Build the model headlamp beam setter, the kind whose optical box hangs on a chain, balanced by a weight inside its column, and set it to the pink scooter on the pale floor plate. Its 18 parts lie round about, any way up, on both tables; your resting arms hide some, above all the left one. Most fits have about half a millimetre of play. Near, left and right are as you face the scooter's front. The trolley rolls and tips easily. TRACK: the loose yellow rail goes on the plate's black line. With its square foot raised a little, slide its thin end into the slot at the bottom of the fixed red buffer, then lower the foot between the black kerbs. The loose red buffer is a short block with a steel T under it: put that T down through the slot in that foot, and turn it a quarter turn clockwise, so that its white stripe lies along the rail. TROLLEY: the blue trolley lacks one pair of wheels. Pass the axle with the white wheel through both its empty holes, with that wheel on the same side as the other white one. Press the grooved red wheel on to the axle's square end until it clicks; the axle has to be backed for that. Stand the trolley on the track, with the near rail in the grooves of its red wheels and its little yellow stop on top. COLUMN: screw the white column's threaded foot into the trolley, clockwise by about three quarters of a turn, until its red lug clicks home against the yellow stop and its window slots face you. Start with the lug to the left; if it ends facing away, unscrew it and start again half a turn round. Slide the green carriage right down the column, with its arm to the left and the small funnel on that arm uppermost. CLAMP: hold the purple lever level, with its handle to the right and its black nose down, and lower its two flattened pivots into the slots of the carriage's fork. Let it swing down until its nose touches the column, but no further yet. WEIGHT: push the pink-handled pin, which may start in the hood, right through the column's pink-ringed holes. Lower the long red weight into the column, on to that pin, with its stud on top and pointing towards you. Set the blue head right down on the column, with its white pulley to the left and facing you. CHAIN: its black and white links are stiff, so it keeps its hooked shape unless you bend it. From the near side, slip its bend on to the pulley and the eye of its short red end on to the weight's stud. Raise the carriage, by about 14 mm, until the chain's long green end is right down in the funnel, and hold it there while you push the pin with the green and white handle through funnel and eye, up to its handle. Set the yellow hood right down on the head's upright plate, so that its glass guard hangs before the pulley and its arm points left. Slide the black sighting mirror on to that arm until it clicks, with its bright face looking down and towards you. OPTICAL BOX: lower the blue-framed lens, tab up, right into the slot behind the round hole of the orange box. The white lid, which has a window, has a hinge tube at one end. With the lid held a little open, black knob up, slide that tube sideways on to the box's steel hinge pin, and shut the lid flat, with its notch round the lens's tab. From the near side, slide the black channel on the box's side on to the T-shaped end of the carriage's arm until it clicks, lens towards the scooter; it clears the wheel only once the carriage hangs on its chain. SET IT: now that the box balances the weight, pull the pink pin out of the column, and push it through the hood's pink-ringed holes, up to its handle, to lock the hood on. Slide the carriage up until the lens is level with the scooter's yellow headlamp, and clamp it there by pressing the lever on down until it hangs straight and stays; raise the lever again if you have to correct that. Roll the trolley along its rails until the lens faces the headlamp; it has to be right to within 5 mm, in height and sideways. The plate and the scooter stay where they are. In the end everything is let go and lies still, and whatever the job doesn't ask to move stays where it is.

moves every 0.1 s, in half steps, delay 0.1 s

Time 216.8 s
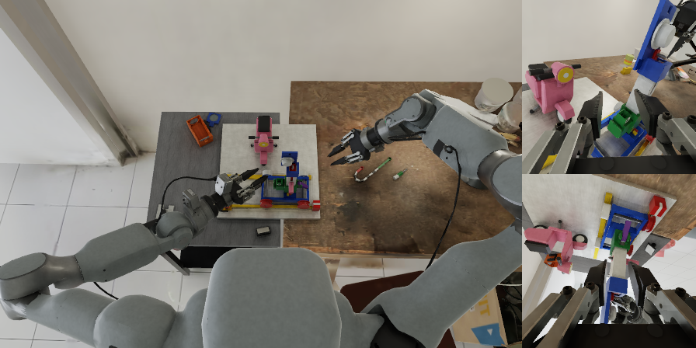C566 R551758376440580493525510404027e612647305 L501763371577519561563469429036e371715279

R589584517514474456500
R588584514513474458500
R587584513511472457500e473512530
R588584511512472455500e473516530
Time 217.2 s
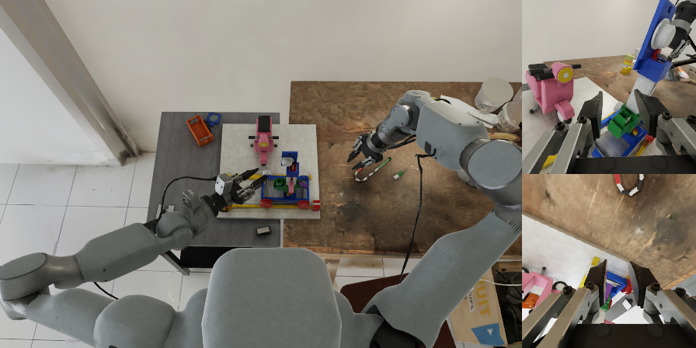C566 R572777380474596493549507413027e604647313 L501763371577519561563469429036e371715279

R574574514512476463500
R567568507510478466500
R548548502506486475500
R525530497503492485500
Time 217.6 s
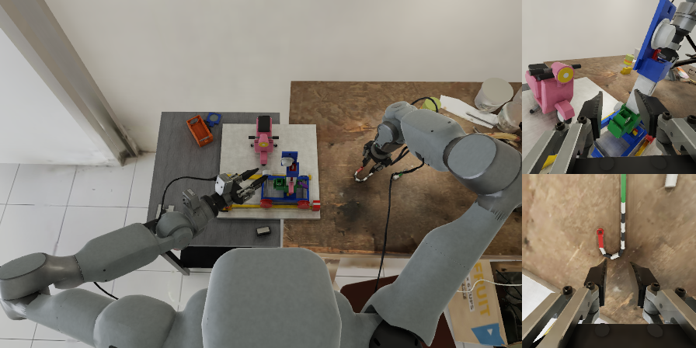C566 R586790382498600499562500422027e599649318 L501763371577519561563469429036e371715279

R512512500502496494500e475494513
R503506499e480492509
hold
hold
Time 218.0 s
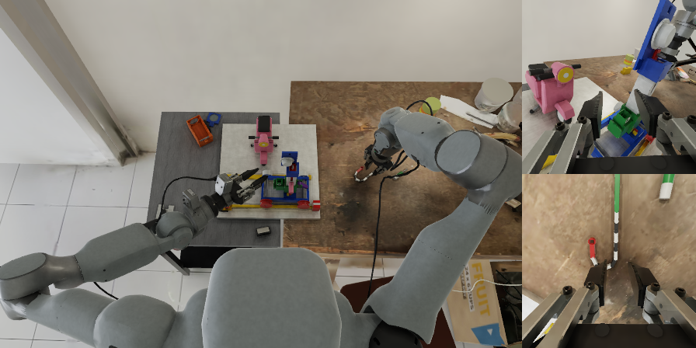C566 R588792382501600500563499423027e596649320 L501763371577519561563469429036e371715279

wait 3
R504508505
R509522508
R513534509
R512536508e480522523
